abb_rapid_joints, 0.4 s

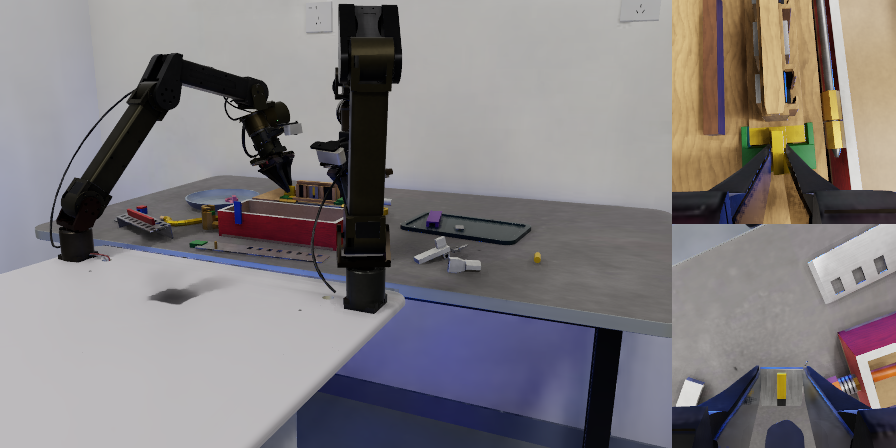R joints 28 83 65 -70 1 -130, 224 -195 105, -1 0 -100, 39 92 -1, 27. L joints -19 131 117 -66 27 72, 427 70 85, -4 -48 -87, -100 7 1, 8. Camera -817 -631 371, 88 40 -26, 41 -91 -1
T_ROB_R: MoveAbsJ [28.3,82.6,64.8,-70.1,0.8,-130.0], vmax, fine, tool0;
T_ROB_R: g_MoveTo 27.3;
T_ROB_L: MoveAbsJ [-19.0,130.6,116.7,-66.3,27.3,71.8], vmax, fine, tool0;
T_ROB_L: g_MoveTo 7.7;

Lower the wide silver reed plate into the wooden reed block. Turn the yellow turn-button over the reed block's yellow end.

T_ROB_R: MoveAbsJ [28.3,82.5,64.8,-70.3,0.8,-129.9], vmax, fine, tool0;
T_ROB_R: g_MoveTo 0.0;
T_ROB_L: MoveAbsJ [-19.5,127.4,110.8,-60.5,27.6,66.9], vmax, fine, tool0;
T_ROB_L: g_MoveTo 20.2;
